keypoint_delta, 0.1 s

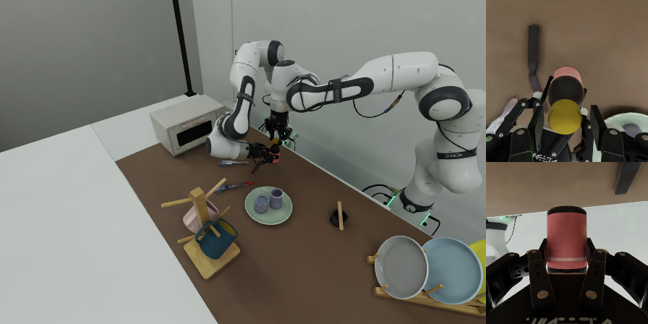R 155 683 827, 86 40 31, -34 0 94, 50. L 156 601 825, 1 100 1, 66 0 -75, 50. Camera 787, 0 66 75, 100 0 0

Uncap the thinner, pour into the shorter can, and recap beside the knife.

R500500500486500538514501463 L499501501497500505503499498
